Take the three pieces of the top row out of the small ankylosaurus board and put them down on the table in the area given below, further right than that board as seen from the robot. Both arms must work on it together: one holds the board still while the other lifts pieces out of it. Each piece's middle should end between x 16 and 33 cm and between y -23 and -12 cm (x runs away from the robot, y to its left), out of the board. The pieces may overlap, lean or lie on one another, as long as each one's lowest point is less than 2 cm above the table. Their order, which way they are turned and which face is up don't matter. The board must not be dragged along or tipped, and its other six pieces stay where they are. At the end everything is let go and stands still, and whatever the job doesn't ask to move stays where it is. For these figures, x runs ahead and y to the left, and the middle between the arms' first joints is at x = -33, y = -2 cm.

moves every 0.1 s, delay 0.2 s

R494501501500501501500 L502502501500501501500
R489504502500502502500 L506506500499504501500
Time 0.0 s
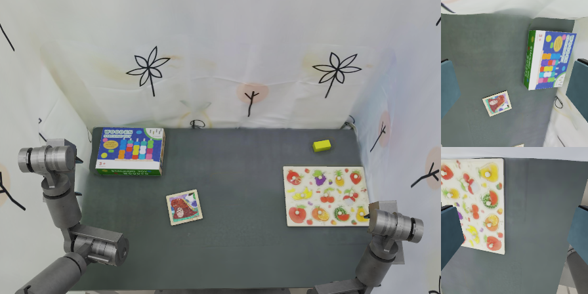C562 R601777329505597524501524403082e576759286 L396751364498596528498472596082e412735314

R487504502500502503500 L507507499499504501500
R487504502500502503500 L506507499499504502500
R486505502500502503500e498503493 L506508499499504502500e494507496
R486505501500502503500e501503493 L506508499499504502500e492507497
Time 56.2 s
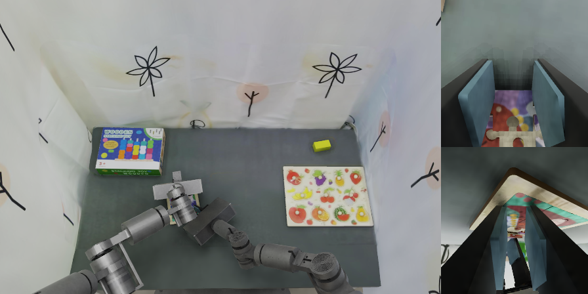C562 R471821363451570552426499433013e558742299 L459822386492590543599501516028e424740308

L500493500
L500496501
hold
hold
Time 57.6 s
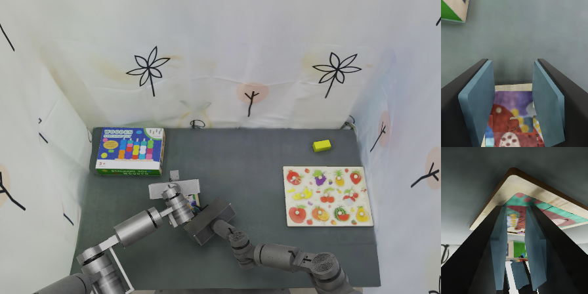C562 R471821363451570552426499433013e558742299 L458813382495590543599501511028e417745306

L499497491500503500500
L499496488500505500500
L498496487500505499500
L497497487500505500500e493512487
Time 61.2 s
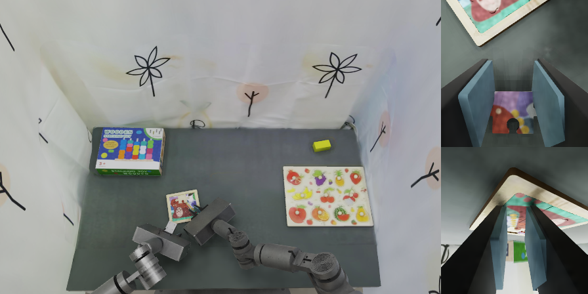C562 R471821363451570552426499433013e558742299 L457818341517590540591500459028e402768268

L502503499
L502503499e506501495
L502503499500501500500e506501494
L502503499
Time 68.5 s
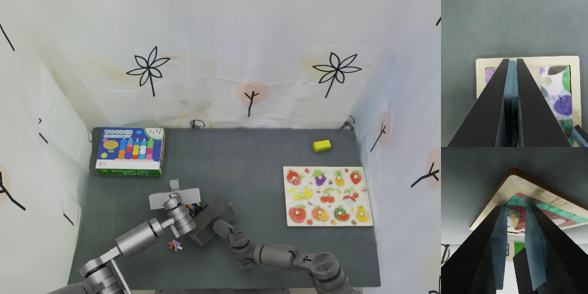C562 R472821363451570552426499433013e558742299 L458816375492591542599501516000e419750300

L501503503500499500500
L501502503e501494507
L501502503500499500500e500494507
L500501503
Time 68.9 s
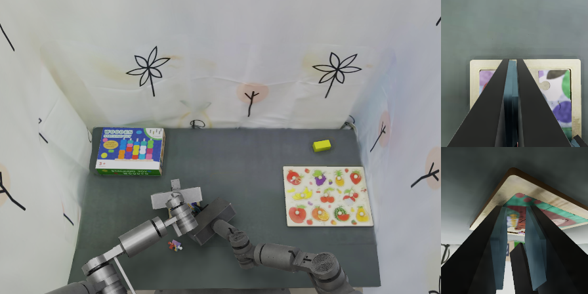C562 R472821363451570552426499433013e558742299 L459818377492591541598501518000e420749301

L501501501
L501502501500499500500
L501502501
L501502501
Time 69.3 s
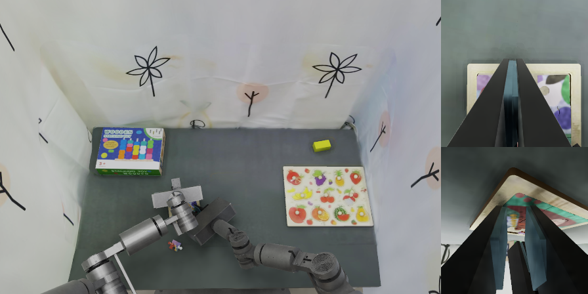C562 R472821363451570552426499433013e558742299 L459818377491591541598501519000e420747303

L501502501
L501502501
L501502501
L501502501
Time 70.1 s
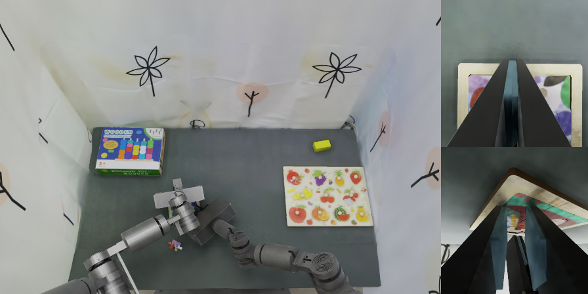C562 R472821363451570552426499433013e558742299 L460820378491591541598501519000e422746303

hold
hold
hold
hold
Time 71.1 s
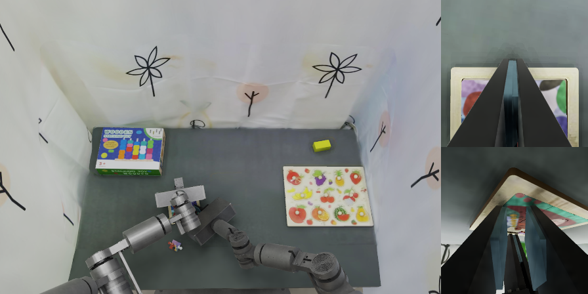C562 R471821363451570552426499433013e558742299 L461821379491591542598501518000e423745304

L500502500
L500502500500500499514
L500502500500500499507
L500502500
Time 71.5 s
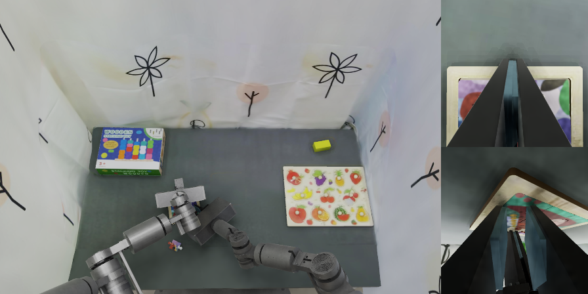C562 R471821363451570552426499433013e558742299 L461822379492591541598501518003e424745304

hold
L500501500500500501514
L500500500500500500514
L500500500500500500506
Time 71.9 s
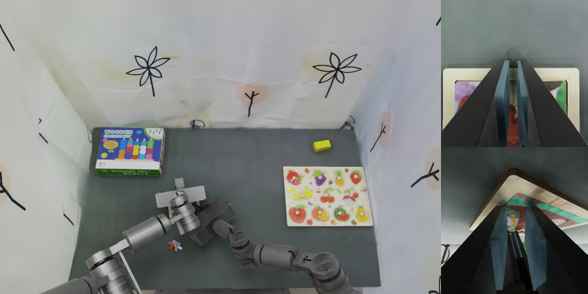C562 R471821363451570552426499433013e558742299 L461822379492591542598500518009e423745304

hold
hold
hold
L500499500
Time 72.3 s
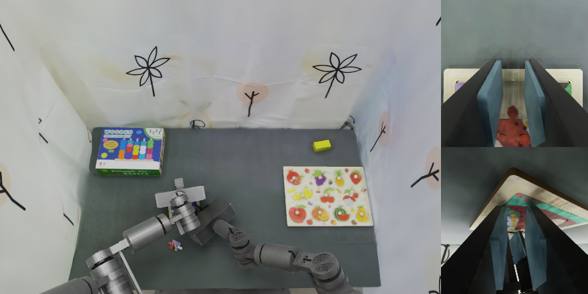C562 R471821363451570552426499433013e558742299 L461822379492590542598500518016e423745304

L500498500
L500497500
L500496500
L500496500
L501496500
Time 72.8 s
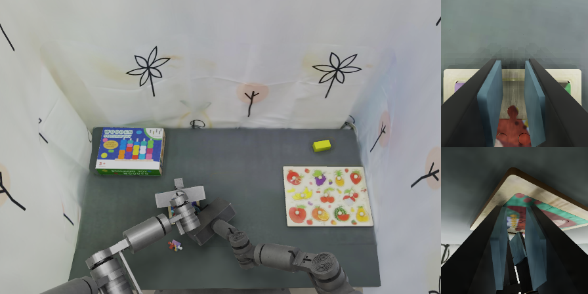C562 R471821363451570552426499433013e558742299 L461822379492591542598501519016e423745304

L501497500
hold
hold
hold
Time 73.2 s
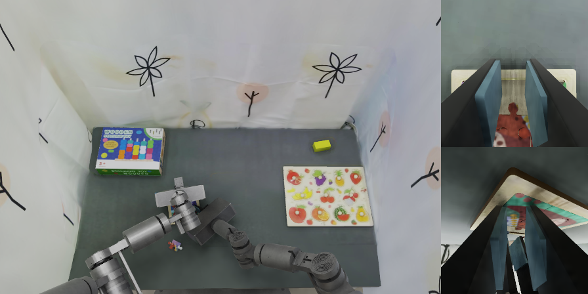C562 R471821363451570552426499433013e558742299 L461820379491590542598501518017e423745304

hold
L500498500500499500505
L500497499500499500505
L500496499500500500508
L500495500500500500506
L500495500500500500510
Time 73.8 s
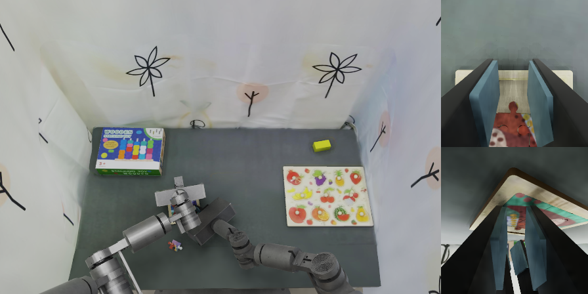C562 R471821363451570552426499433013e558742299 L461819379491590542598501518022e423745304

L500495500500500500507
L499496500500500500510
L500496500500500499508
L500497500500500500511
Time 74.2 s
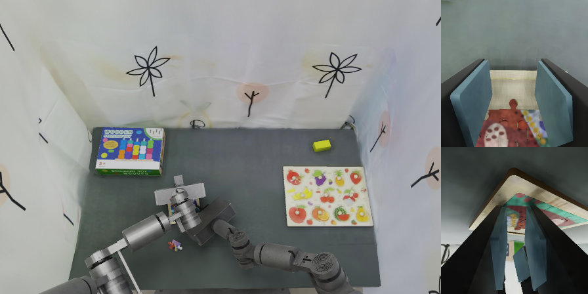C562 R471821363451570552426499433013e558742299 L461817379491590542598501518035e423745304

L500497500500500500508
L500498500500500500511
L500499499500500500509
L500500499500500500516
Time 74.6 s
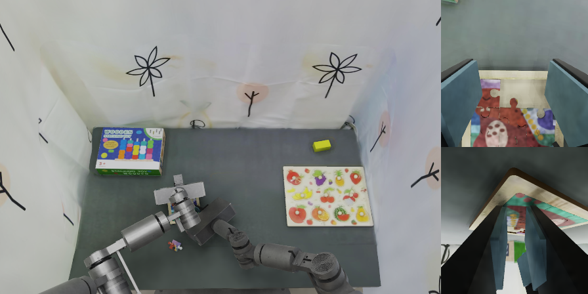C562 R471821363451570552426499433013e558742299 L461815379492590542598500519051e422745304

L500501500500500500513
L499501500500500500515
L499501500500500500511
L502502501500500500505
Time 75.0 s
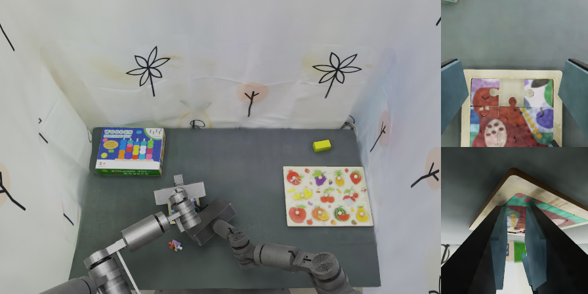C562 R471821363451570552426499433013e558742299 L461815379492590542598500519073e422745304

L504502501
L505502501
L506502501
L503501500
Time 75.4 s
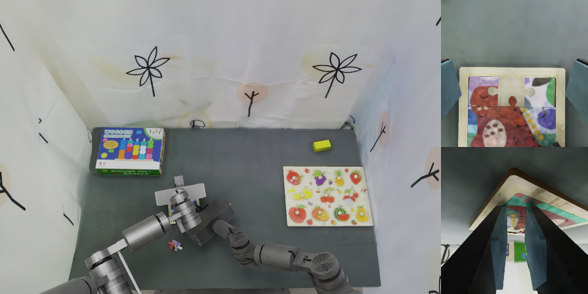C562 R471821363451570552426499433013e558742299 L462817379492591541598501518081e423745304

hold
L496500499
L492500499
L489501499
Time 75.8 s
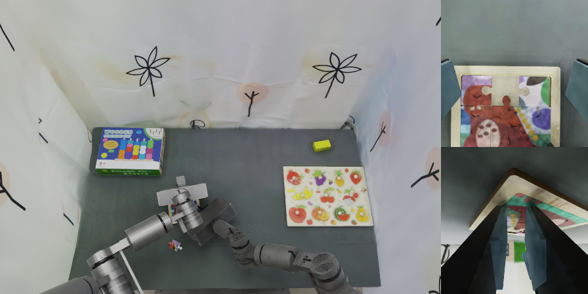C562 R471821363451570552426499433013e558742299 L463817379492591541598500519081e424745304

L488501498
L488501498500500500495
L489500498500500500495
L490499499
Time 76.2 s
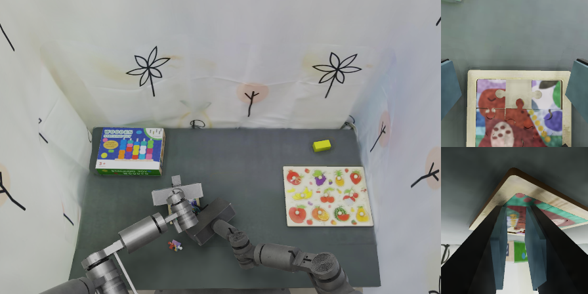C562 R471821363451570552426499433013e558742299 L459816379492590542598500518080e420747304

L494500499
L495500499500500500480
L493500499500500500480
L492500499500500500491
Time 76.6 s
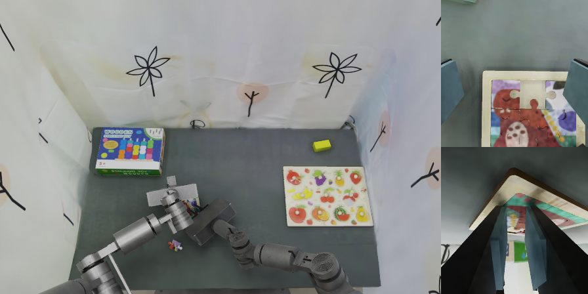C562 R471821363451570552426499433013e558742299 L455816379492590542598500518072e416749303

L493500499
L494501499
L495501500
L495500499
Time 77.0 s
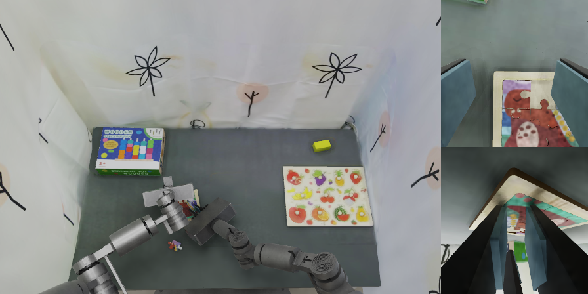C562 R471821363451570552426499433013e558742299 L453815378492590542598500518058e414750302

L496500499
L497501500500500500486
L497500500500500500486
L497500499500500500494
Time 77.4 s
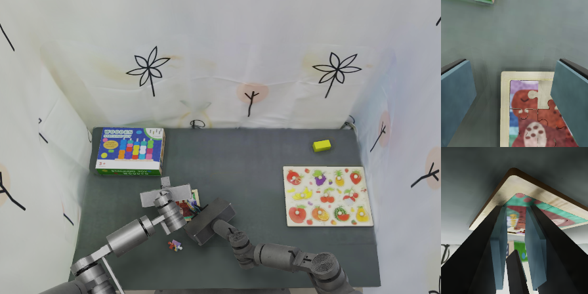C562 R471821363451570552426499433013e558742299 L451816378492590542598500519054e412751302

L497500500
L497501500
L497500500
L497500499
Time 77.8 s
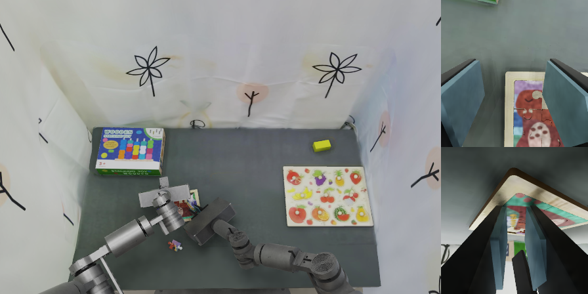C562 R471821363451570552426499433013e558742299 L450815378492590542598500519045e411751301

L497500499
L498501500
L498501500
L497500500
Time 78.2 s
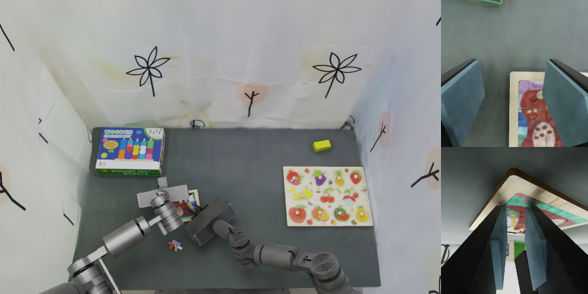C562 R471821363451570552426499433013e558742299 L448815377492590542598500519045e410751301

L497500500
L498500499
L497501499
L498501500
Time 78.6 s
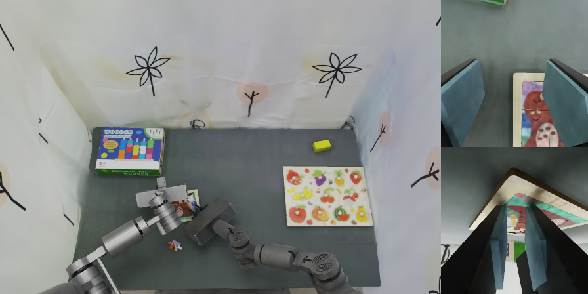C562 R471821363451570552426499433013e558742299 L448815377492590542598500519045e410752301

hold
hold
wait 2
L506502500500500500475
L511505500500500500475
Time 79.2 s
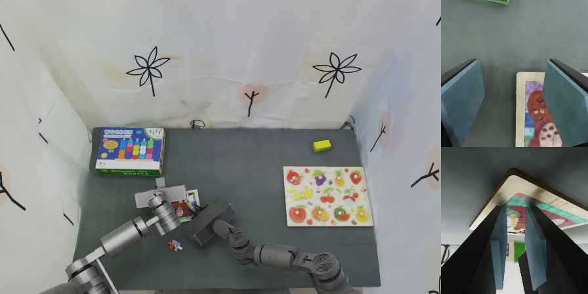C562 R471821363451570552426499433013e558742299 L447816377492590542598500519045e409752301

L508504500500500500489
L507504500500500500478
L510506500500500500479
L508505500500500500493
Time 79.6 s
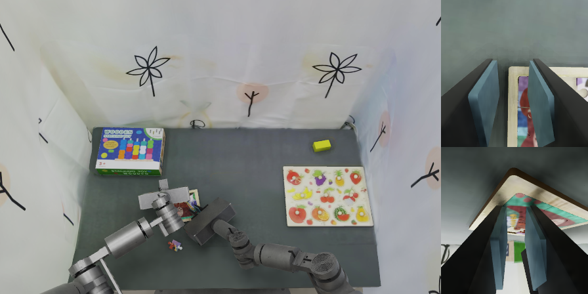C562 R471821363451570552426499433013e558742299 L449818376492591541598501519014e412752301

L505504500
L505506500
L504505500
L501504500
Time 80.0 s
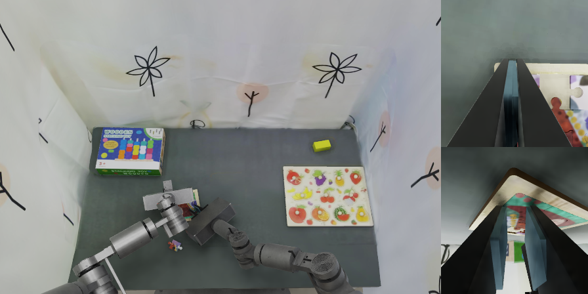C562 R471821363451570552426499433013e558742299 L452821376491591541598501519000e414751301

L500503500
L500503499
L500503499
L501502499
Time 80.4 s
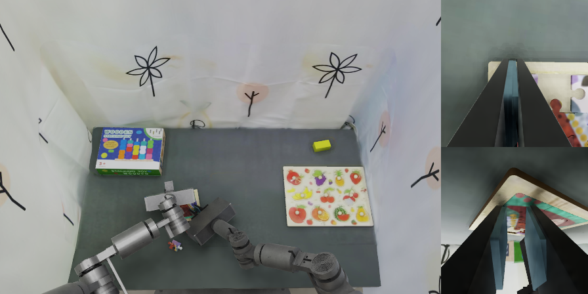C562 R471821363451570552426499433013e558742299 L453822376491591541598501519000e415751301

L502502499
L502502500
L504501500
L506500501
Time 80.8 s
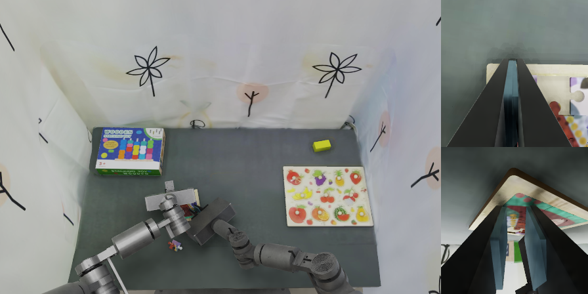C562 R471821363451570552426499433013e558742299 L453822377491590542598501518000e416750301

L507500501
L506500501
L504500500
L504500500
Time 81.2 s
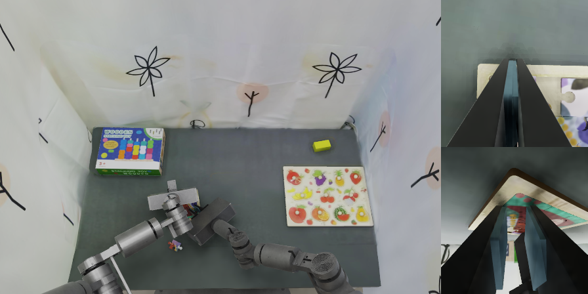C562 R471821363451570552426499433013e558742299 L455822378491590542598501518000e418749302

L504500500
L502500500
L501499501
L500497501
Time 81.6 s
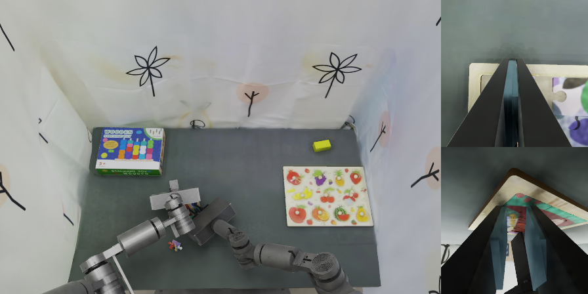C562 R471821363451570552426499433013e558742299 L457822378491590542598501518000e419749302

L500496501500500500514
L499495502500500500507
L499496503500500500513
L499496505500500500512
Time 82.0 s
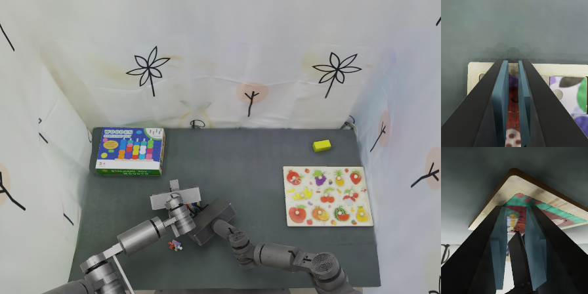C562 R471821363451570552426499433013e558742299 L457821378492590542598501519007e419748302

L499497504500500500523
L499499503500500500517
L500499502500500500506
L500499500
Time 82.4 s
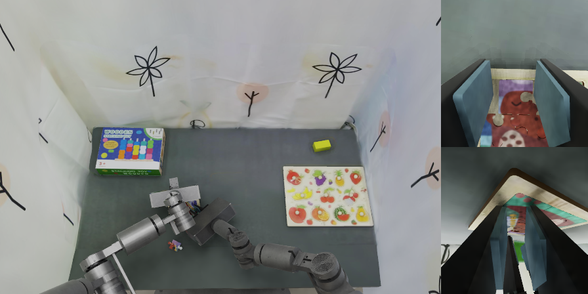C562 R471821363451570552426499433013e558742299 L457820379491590542598501519034e419748303

hold
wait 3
L501502501500501500500
L502505502500503500500
L501505501
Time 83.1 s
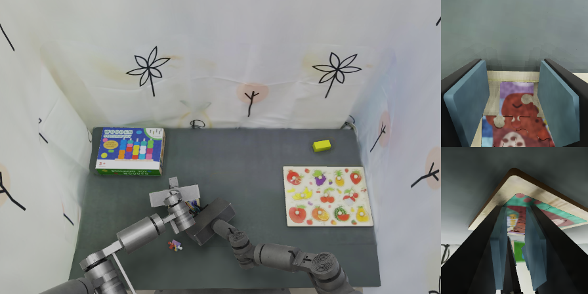C562 R471821363451570552426499433013e558742299 L457820379492590542598501518037e419747303

L500504500
L500503500
L500502500
L500502499
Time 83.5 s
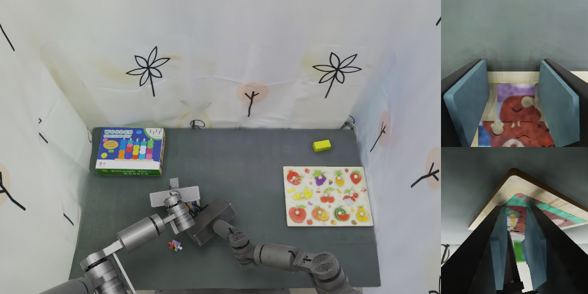C562 R471821363451570552426499433013e558742299 L457822379492591542599501516037e419747303

L500502499
L500502499
hold
L500501500500500500495
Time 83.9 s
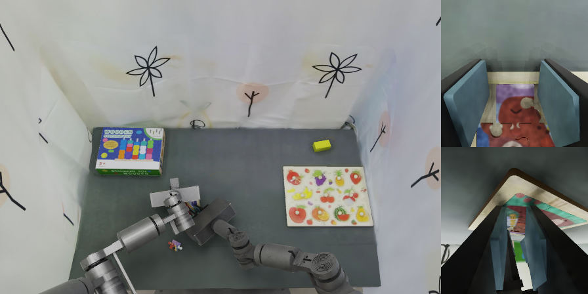C562 R471821363451570552426499433013e558742299 L457823380492591542599501516037e419747304

L500501500500500500495
L500500500500500500495
L500500500500500500495
L500500500500500500495
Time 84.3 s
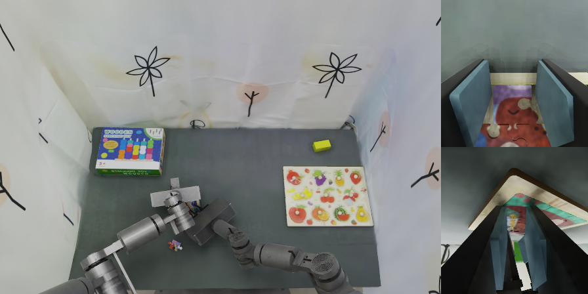C562 R471821363451570552426499433013e558742299 L458823380493590542599500516032e420747304

L500500500500500500495
L500500500500500500495
L500500500500500500495
L500500500500500500495
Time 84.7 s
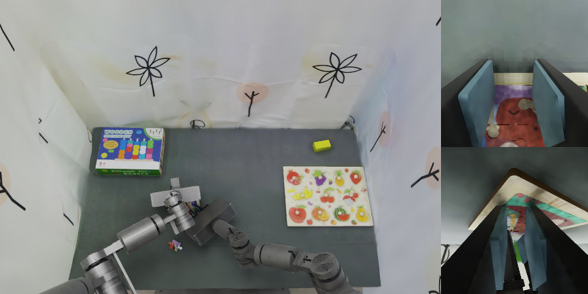C562 R471821363451570552426499433013e558742299 L458823380493590542599500516028e420747304

L500499500500500500509
hold
L500499500
L500497501
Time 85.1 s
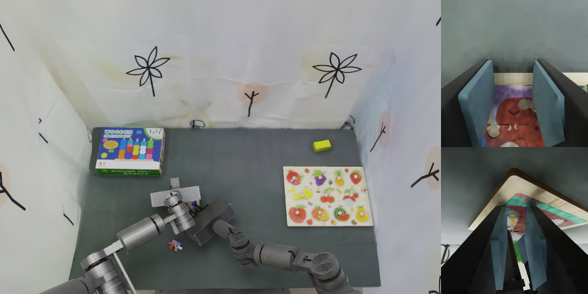C562 R471821363451570552426499433013e558742299 L458822380493590542599500516028e420747304

L500496501
L500497500
L500497500
L500497501
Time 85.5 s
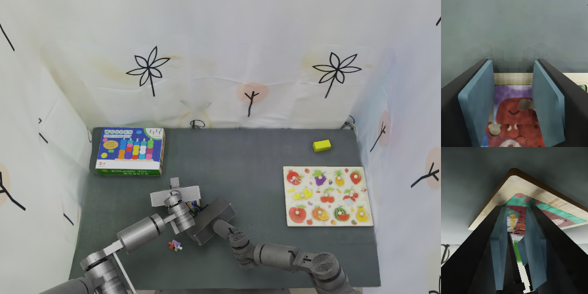C562 R471821363451570552426499433013e558742299 L457822380493590542599501516028e419747304

L500498502
L500498503
L499499504
L499499504
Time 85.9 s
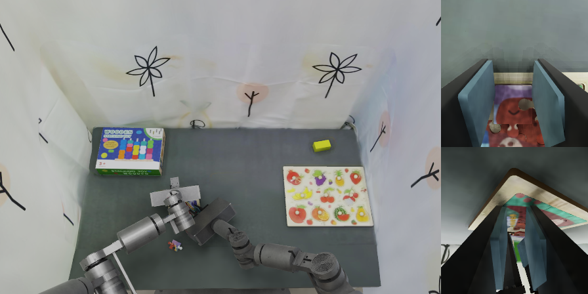C562 R471821363451570552426499433013e558742299 L457821380493590542599501516028e419747304

L499499504
L500499503
L500500502
L500500503
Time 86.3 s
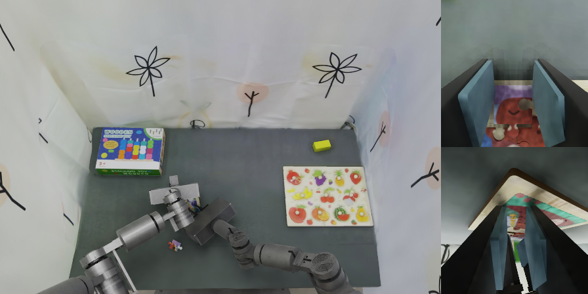C562 R471821363451570552426499433013e558742299 L457821381492590542599501516028e420746305

L500500503
L500499503
L500499502
L500500502
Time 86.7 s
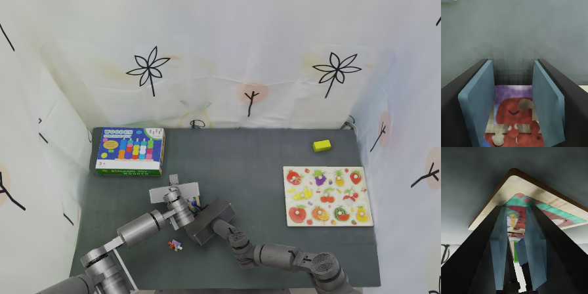C562 R471821363451570552426499433013e558742299 L456821382492590542599501516028e420745305

L500500502
L500500503
L500500503
hold
